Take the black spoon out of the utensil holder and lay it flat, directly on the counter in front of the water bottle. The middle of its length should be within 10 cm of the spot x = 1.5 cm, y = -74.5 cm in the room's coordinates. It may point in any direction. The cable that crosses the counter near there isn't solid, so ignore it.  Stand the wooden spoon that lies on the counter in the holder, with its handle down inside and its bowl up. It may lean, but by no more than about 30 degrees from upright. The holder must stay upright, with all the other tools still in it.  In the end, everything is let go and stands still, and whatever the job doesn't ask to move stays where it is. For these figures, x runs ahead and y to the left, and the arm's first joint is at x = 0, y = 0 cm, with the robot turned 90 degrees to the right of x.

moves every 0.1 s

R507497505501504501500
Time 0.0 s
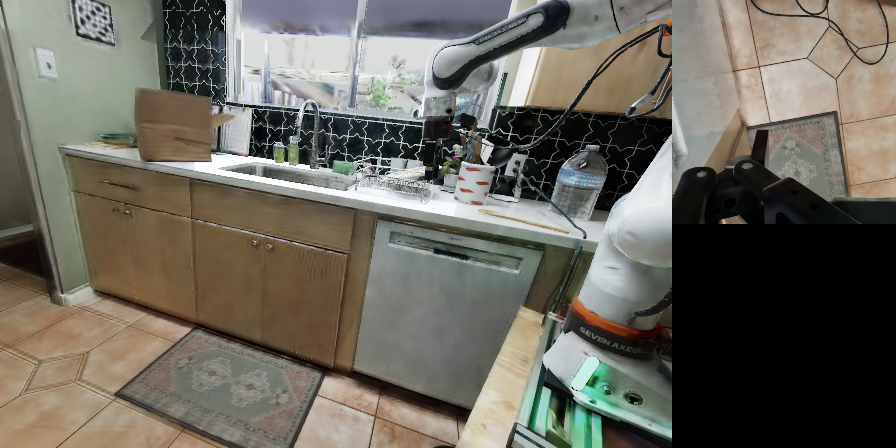C519 R571531460508599490452495412088e636441370

R513495511502508502500
R524490519503514504500
R532486526504518505500
R528485522504516505500
R529484523505518506500
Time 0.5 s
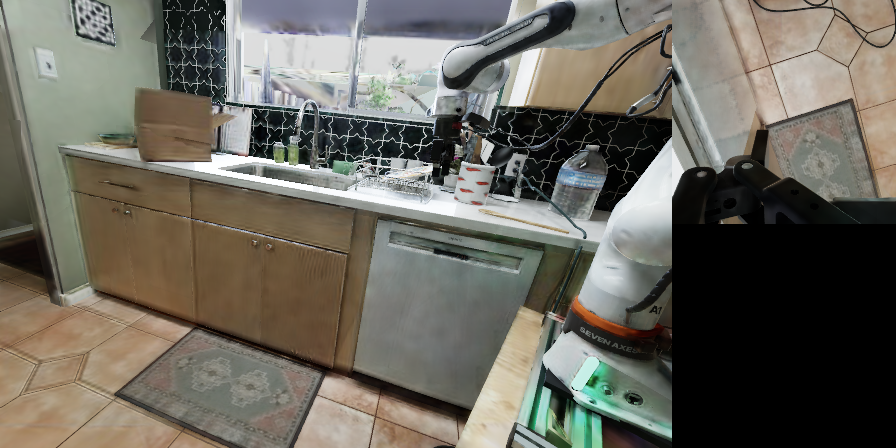C519 R581529467504600492439496421088e638441370

R528483523506519507500
R524485520505517506500
R526485521505519506500
R528485523505520507500
R524487520504518507500
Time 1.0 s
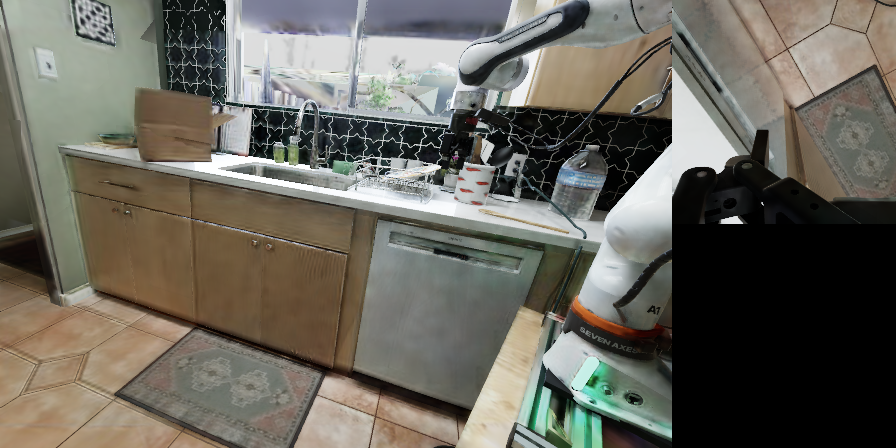C519 R591525475498600498425497434088e641441368

R526486522504519507500
R527484524505520507500
R523485522504518507500
R525483523504518507500
R527482526505520507500
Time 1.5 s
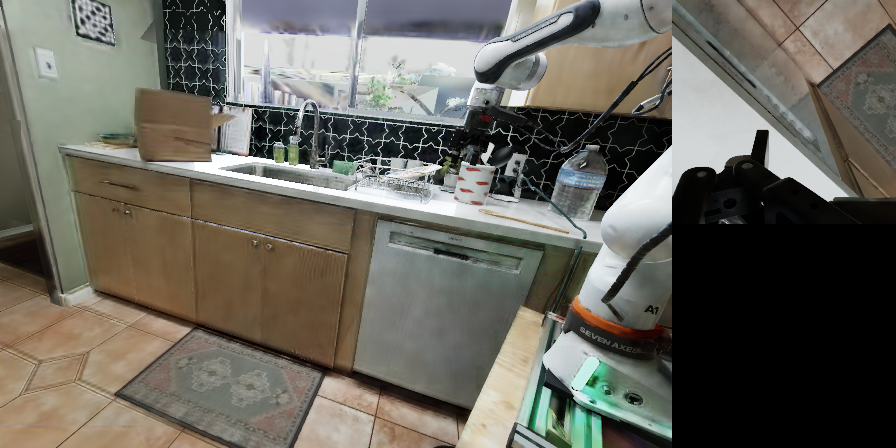C519 R603520484492600504411495454088e644442366

R523484523504518507500
R525484525505518507500
R527483526505520507500
R524485524504518506500
R526484525504518507500
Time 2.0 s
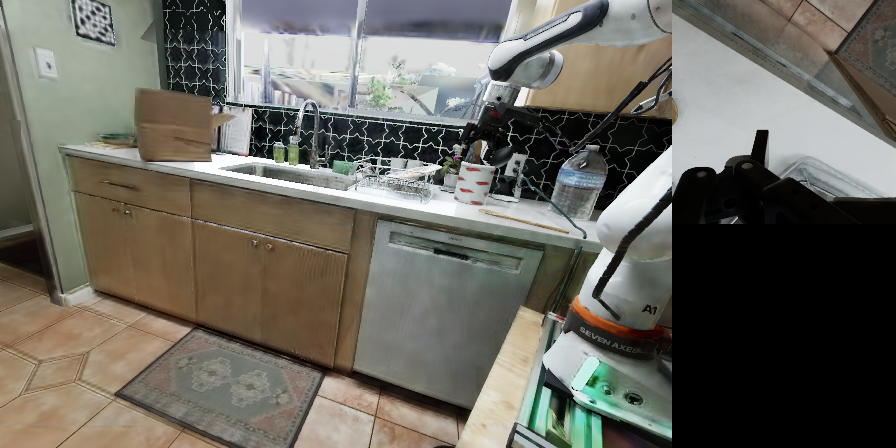C519 R614516492488598512404491475088e644442366

R528483528504520507500
R524485526504518506500
R527485529504518506500
R528486532504520506500
R525488530504518506500
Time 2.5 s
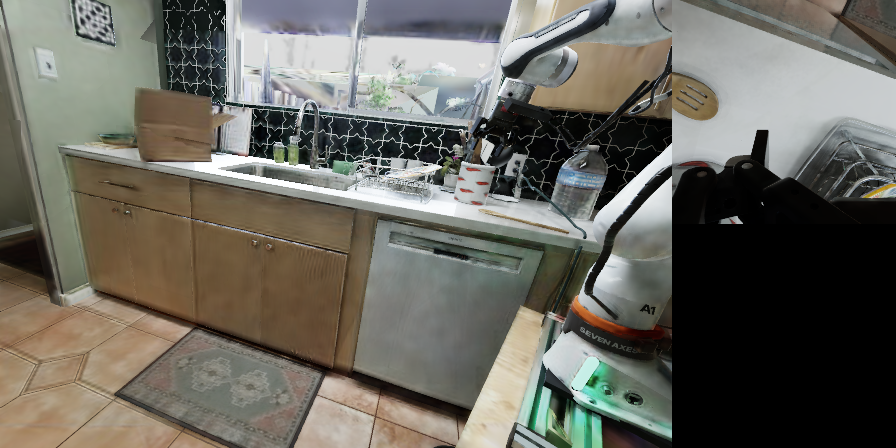C519 R625510500485597520401485496088e645442367

R527487531504519506500
R529486533504520506500
R526487529504517505500
R528486531504518505500
R530485533504520506500
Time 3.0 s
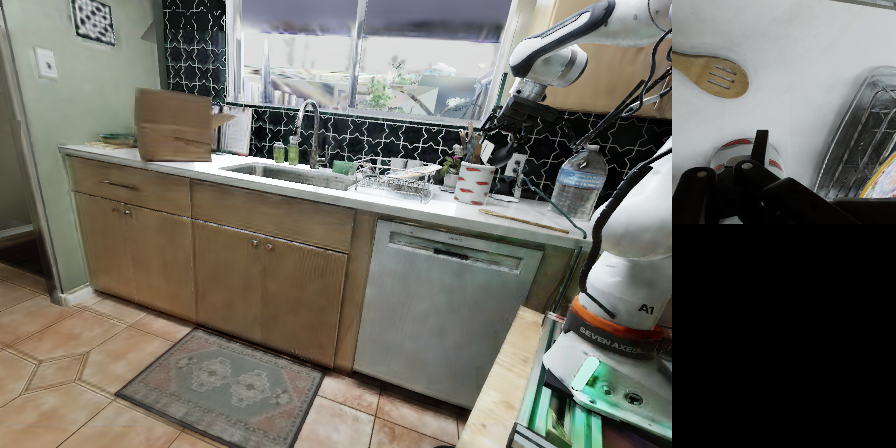C519 R635507508484595528403480514088e644442369

R526487530504518505500
R529486532504518505500
R531485533504520506500
R528487531504518505500
R530486532504519505500
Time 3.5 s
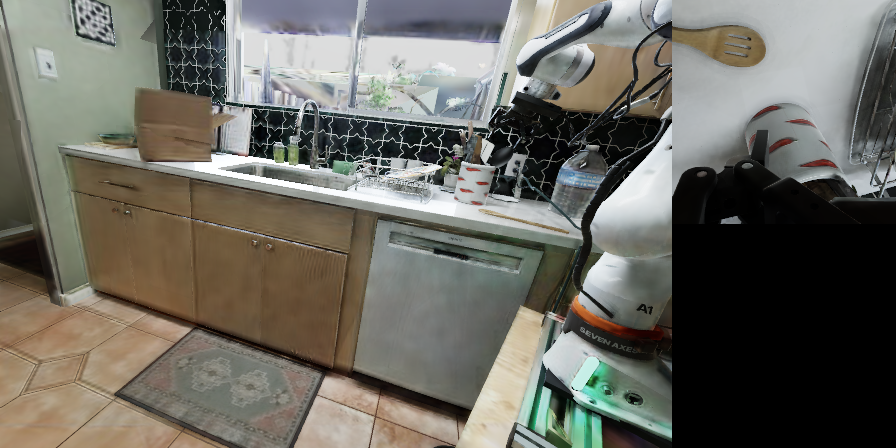C519 R646502517486592536410473535088e643442374

R532486534504520505500
R528487531504517505500
R531486532504518505500
R532485534504519506500
R529486531504518505500
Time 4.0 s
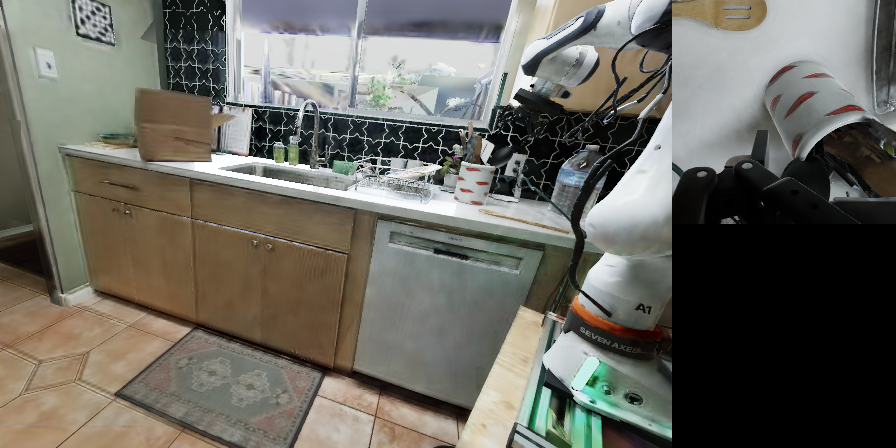C519 R659497527489590543423465553088e641443380

R528487530504517504500
R524489528504515504500
R521490525503513504500
R519491522503511503500
R516492520502510502500
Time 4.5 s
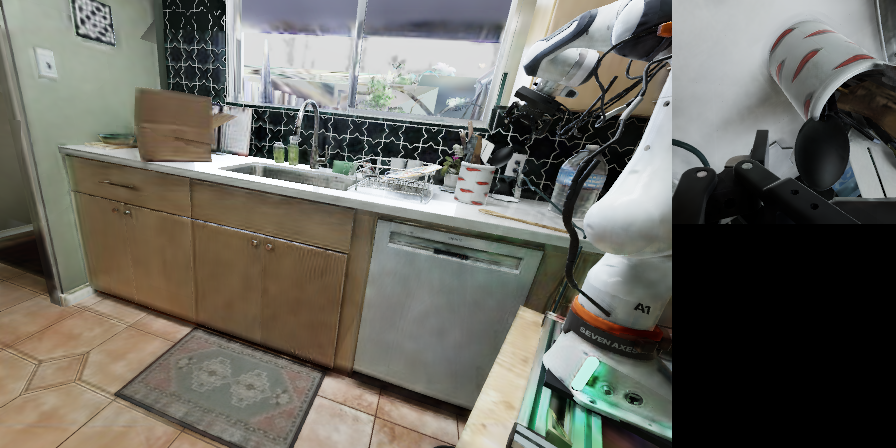C519 R667494533493588548434460564088e640444386

R511493515502507502500
R509494514502506502500
R509494513502506502500
R510494513502506502500
R510494513502506502500
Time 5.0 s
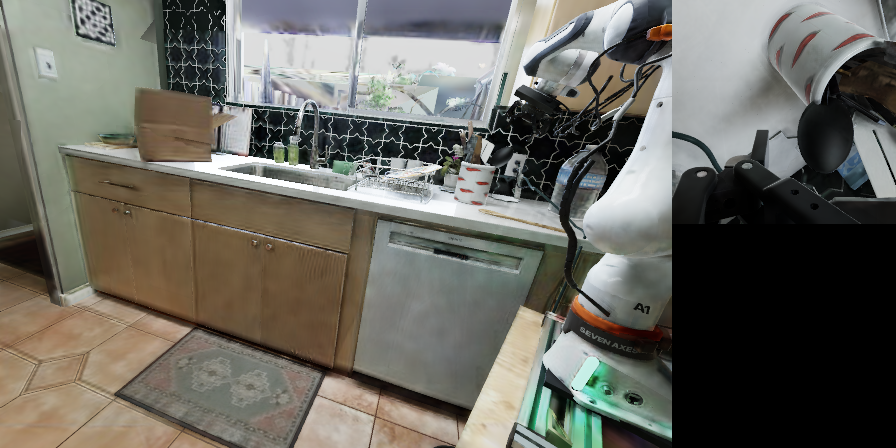C519 R669493536495587549438459567088e639445388

R510494513502506502500
R509495512502505501500
R507496510502504501500
R505496509501503501500
R503497508
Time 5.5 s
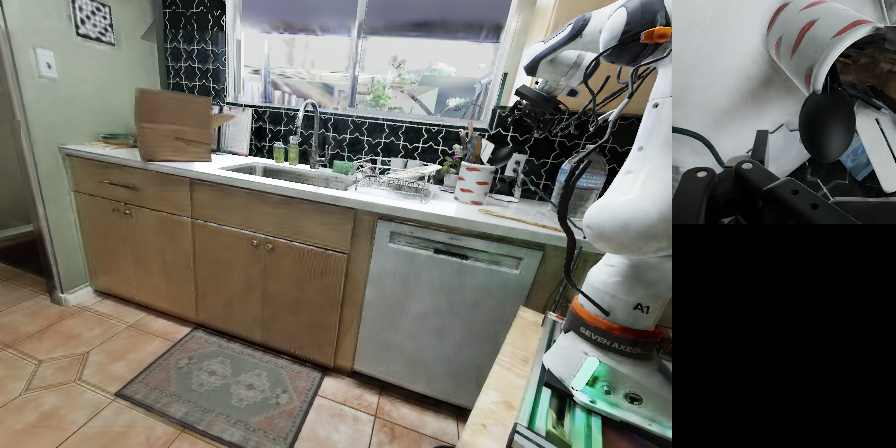C519 R671492537496587550441458569088e639445390

R503496507
R503497506
R503497505
R502498504
R501499503
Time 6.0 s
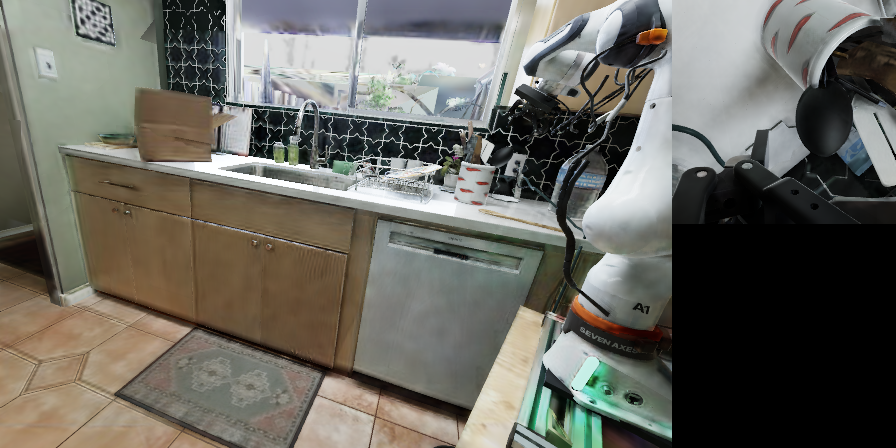C519 R672492539496586551442457569088e639446391

hold
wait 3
R500500498
R500500498
R499500498
R499500498
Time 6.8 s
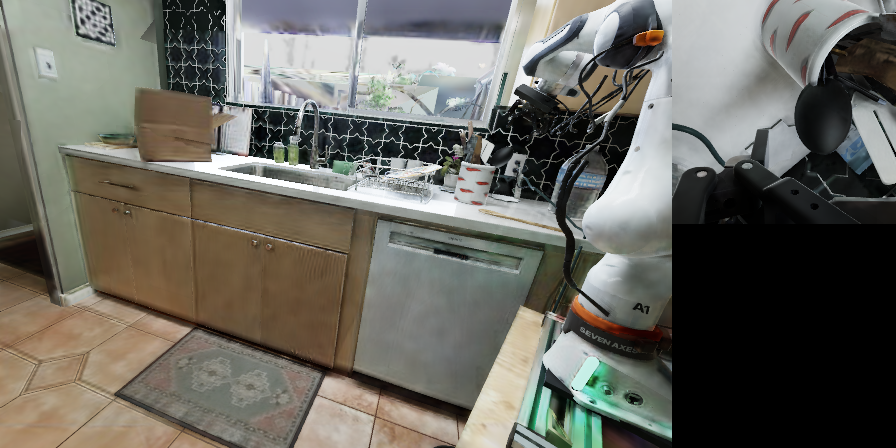C519 R672491539496586551443457570088e638446392

hold
hold
hold
R500506504504500499500
R501513509507500497500
R502524519513499495500
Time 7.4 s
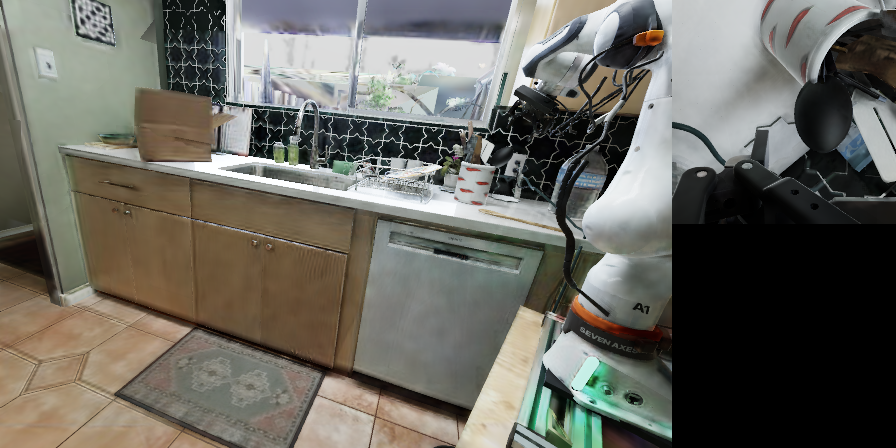C519 R673492541498585553443455569088e638446392

R501535525518499493500
R499532520515498494500
R499535520516498492500
R499532522518498492500
R499525517515498493500
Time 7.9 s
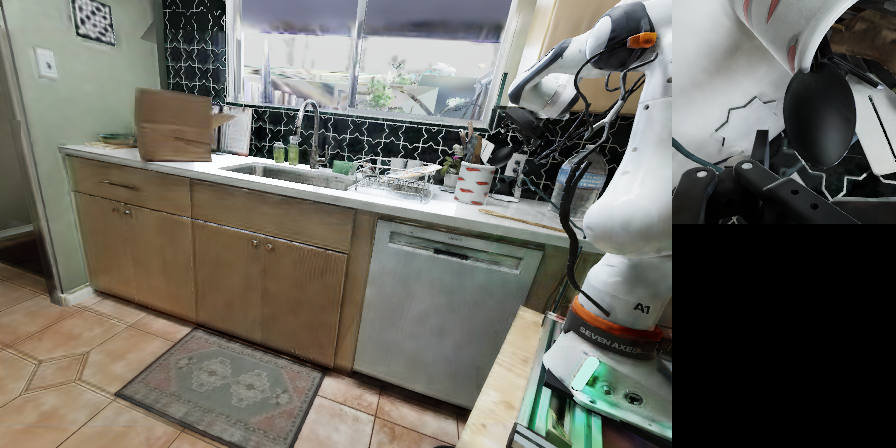C519 R674502549502574567441447560088e637447394

R500525516511498493500
R502521516509498494500
R503514513507499494500
R504513513505499495500
R504510513504499495500
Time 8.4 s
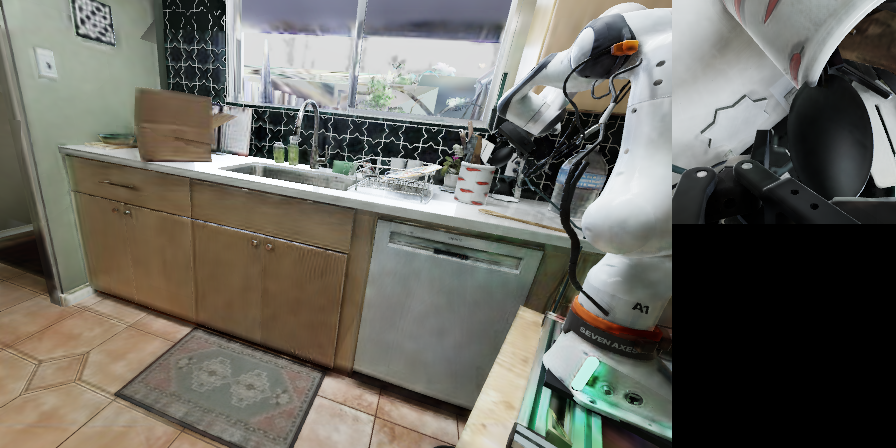C519 R674511554504568573438444555088e635449400

R503508514503499496500
R503505513503499496500
R503505512503500496500
R503504512503500496500
R503505512503500496500
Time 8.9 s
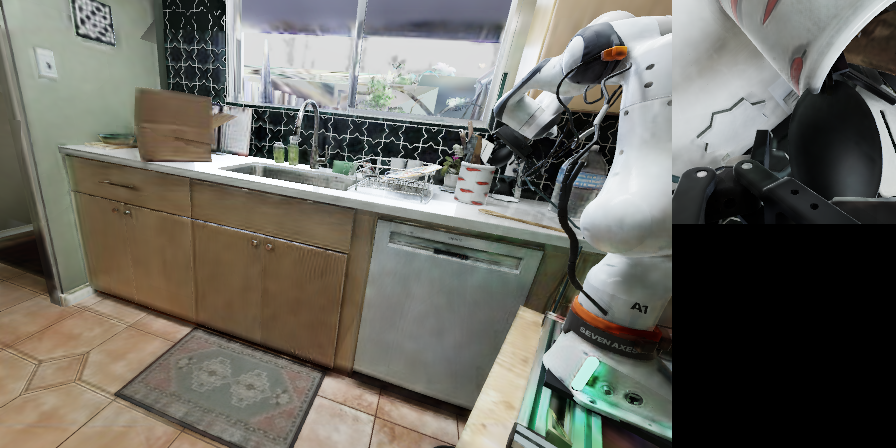C519 R674515558504567574438444555088e634452404

R503505512503499496500
R504505512503499496500
R504503510502499496500
R504501507502500496500
R503499505502500496500
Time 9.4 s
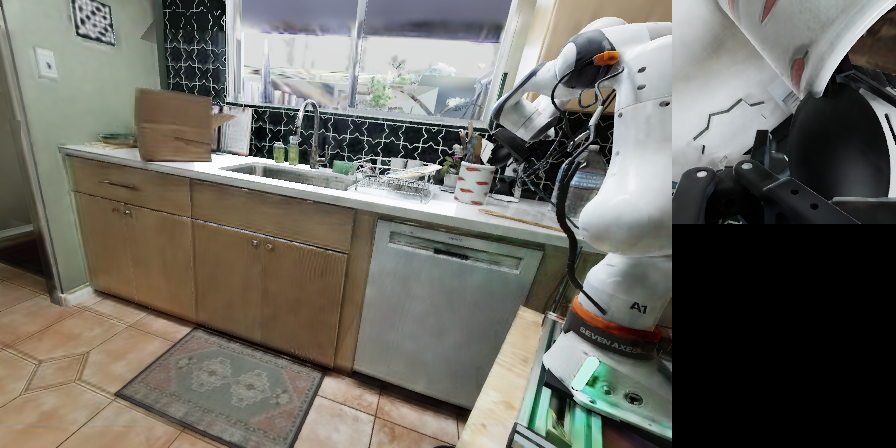C519 R674517560504567574438444554088e634453407

R502499504502500496500
R502498503502500497500
R502499502502500497500
R502499502502500497500
R501500501501499497500
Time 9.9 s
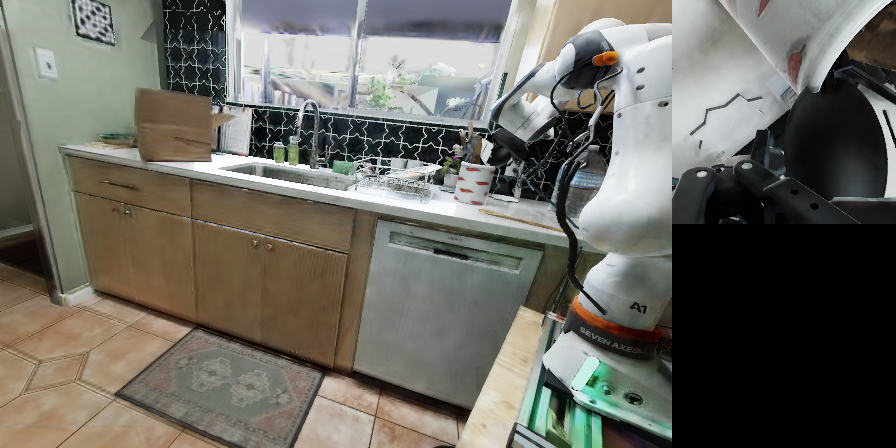C519 R674516561505566575437444554088e633454407

hold
hold
hold
hold
hold
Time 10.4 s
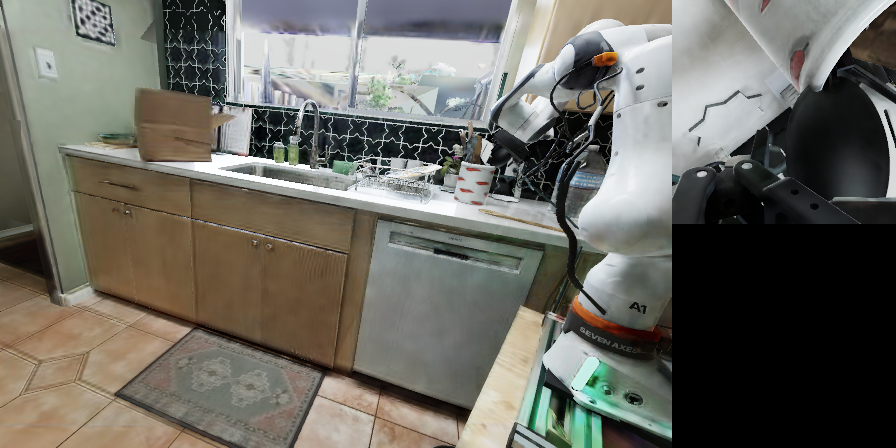C519 R675516562506566575436445553088e633454408

R499500499500500500460
R499500499500500500460
R499500499500500500460
R500500498500500500460
R500500498500500500460
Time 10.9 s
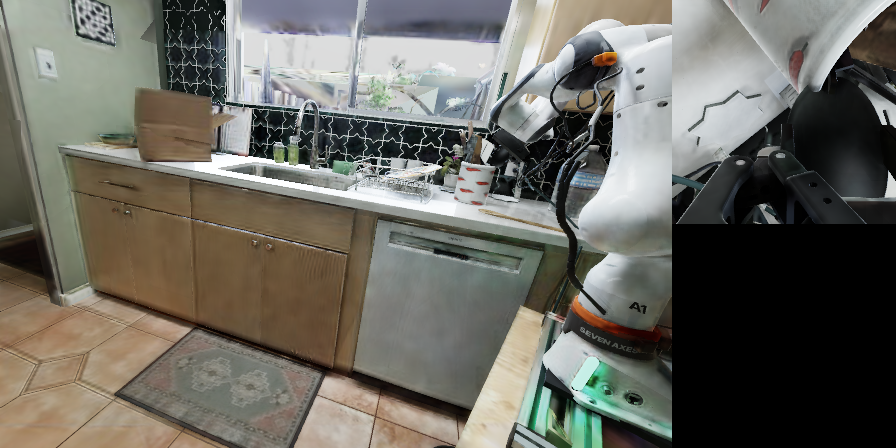C519 R675516562506566575436445553055e633454408

R500500498500500500460
R500500498500500501460
R500500498500500501460
R499500498500500501460
R499500498500500501460
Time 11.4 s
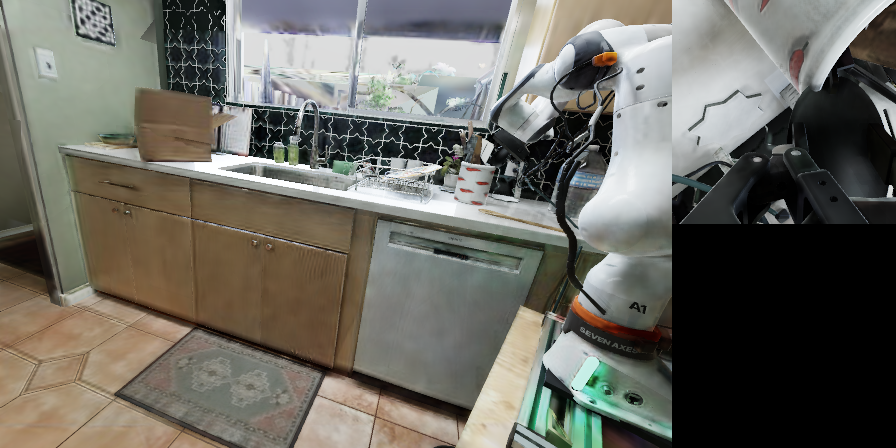C519 R675516562506566575436445553045e634454408

hold
hold
hold
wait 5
R498496502498500497490
R496492504495500495490
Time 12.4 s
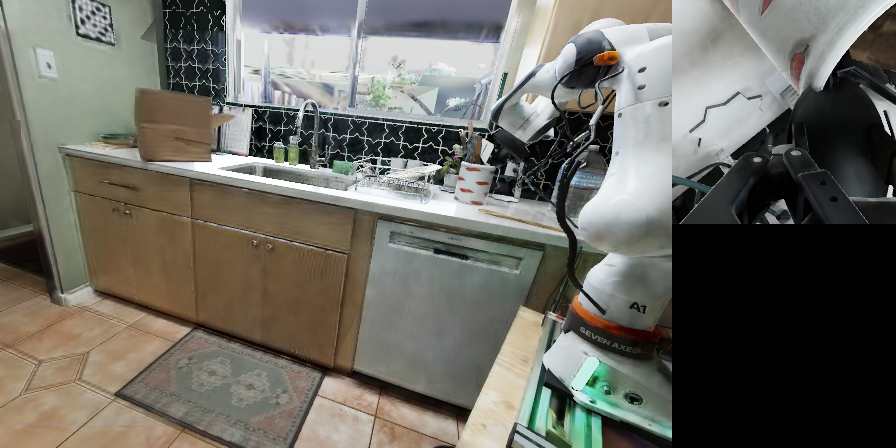C519 R674516561506566575435445553045e633453407

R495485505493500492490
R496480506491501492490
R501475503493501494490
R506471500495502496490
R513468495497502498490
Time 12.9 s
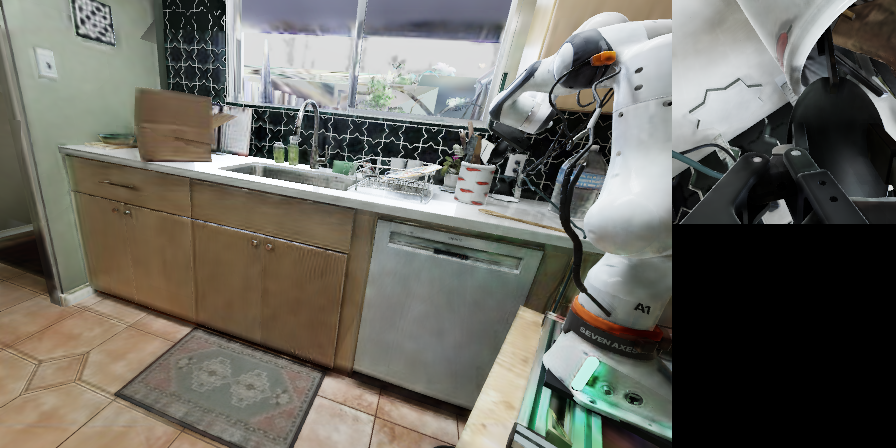C519 R673509561510570571431454555045e632452406

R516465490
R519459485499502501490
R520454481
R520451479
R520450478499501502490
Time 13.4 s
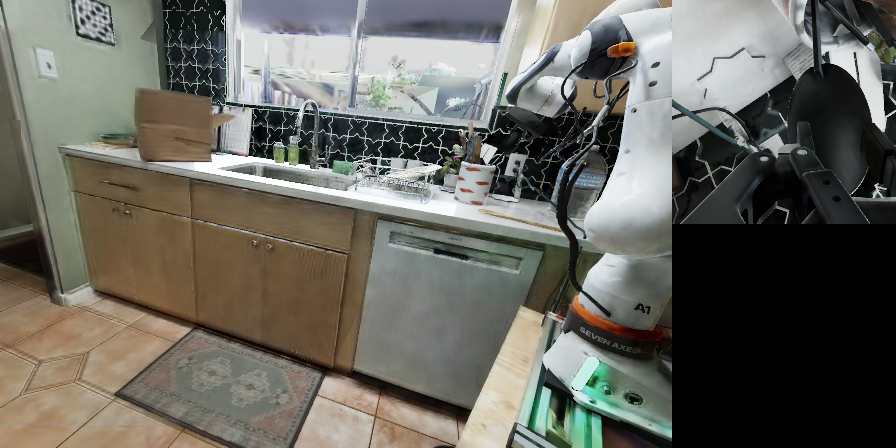C519 R681494556510569572431452555034e635449399

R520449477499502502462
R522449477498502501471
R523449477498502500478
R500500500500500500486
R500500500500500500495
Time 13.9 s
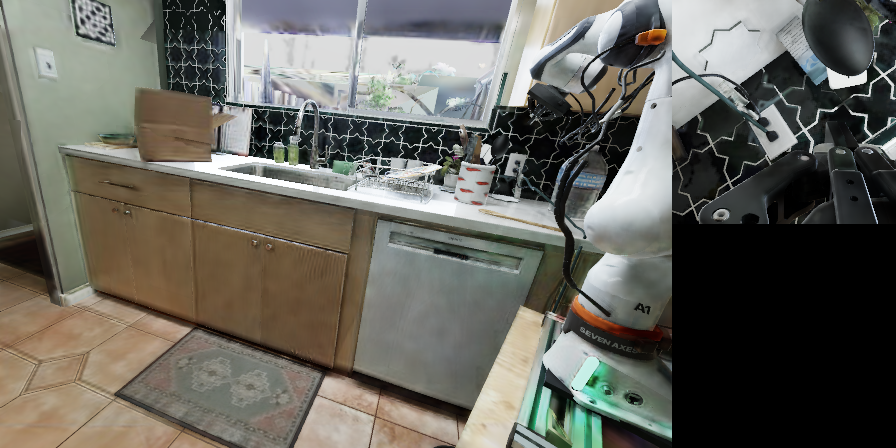C519 R686478548507567574432449553001e639446391

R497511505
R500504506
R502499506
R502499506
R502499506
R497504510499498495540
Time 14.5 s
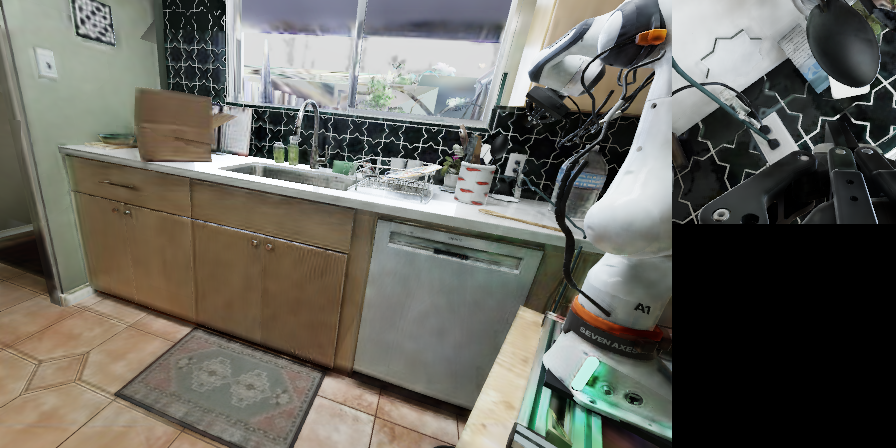C519 R686480548507568573432449553001e639446391

R493510514497496493540
R488517520495492489540
R485521524493490486540
R483524527492489485540
R483525527491489484540
